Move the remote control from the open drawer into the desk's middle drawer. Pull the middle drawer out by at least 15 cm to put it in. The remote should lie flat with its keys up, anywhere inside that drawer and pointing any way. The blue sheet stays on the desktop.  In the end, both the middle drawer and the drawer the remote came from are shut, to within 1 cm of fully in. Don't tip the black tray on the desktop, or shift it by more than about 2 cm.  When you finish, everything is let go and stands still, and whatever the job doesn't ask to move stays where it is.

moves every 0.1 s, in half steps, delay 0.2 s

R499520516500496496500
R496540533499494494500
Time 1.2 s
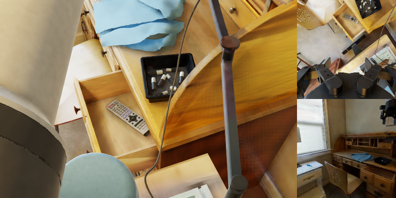C552 R456595372500600498594500465085

R493574559499490489500
R492594572499488485500
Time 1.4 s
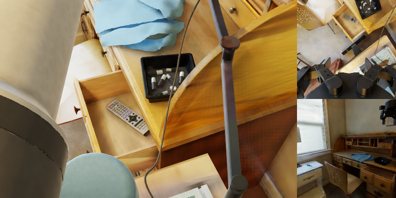C552 R455597374501600499594498466085

R491612584499484480500
R492614586499482480500
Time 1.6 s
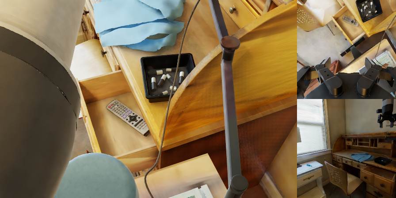C552 R455603380505600499595495469085

R490616587498482481494
R489618585498482481494
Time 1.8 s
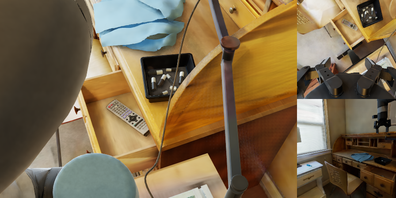C552 R454613388511599500596489474085

R489618585498484481493
R490616587500484482500
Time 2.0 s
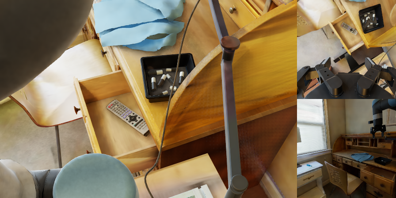C552 R453626398518598500597482481079

R491614588500484482500
R490614587499482480500
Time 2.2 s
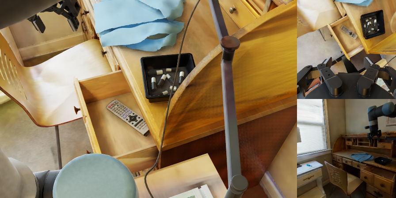C552 R452637407524597502596477486078

R490612587499482480500
R488614587499482480500
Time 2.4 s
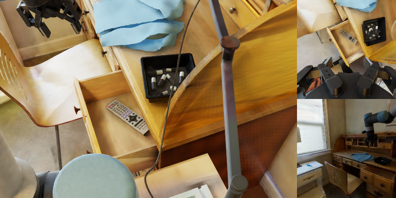C552 R451644413528596503596473489078

R489614589499482480495
R489614589499484480495
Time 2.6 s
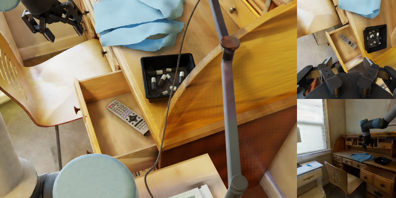C552 R450654421534594505594467495078

R491614588499484480493
R490614587498484481500
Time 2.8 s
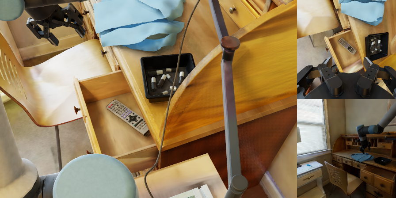C552 R449665430539592507592461500075

R490614587498482481500
R488614587499482480500
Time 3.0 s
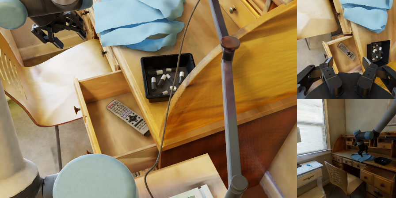C552 R449675438544589509589456504071

R490616587499482480500
R490616587499482480500
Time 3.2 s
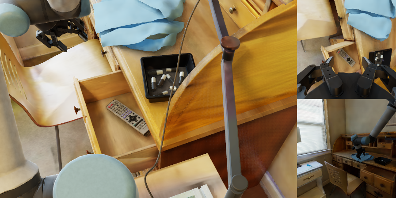C552 R448685446549587511586450509070

R490614587498482481495
R488614587499484480495
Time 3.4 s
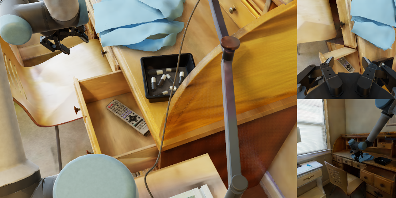C552 R447695455553583515583445513070

R489610583500484482494
R490608578500484482500
